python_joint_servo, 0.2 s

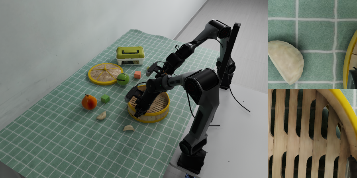R joints 54 111 -73 -24 47 69, 292 -7 54, 35 0 -94, 0 -100 0, 8. L joints -25 87 -42 17 31 -39, 290 203 51, 34 0 -94, 2 -100 0, 8. Camera -41 859 840, 36 -67 -65, -88 -48 1
right.servo_j([0.935, 1.933, -1.282, -0.412, 0.815, 1.197])
right.gripper.move(0.008)
left.servo_j([-0.435, 1.515, -0.731, 0.291, 0.535, -0.675])
left.gripper.move(0.008)

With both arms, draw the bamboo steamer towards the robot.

right.servo_j([0.935, 1.933, -1.280, -0.413, 0.812, 1.202])
right.gripper.move(0.002)
left.servo_j([-0.435, 1.515, -0.730, 0.294, 0.533, -0.676])
left.gripper.move(0.003)
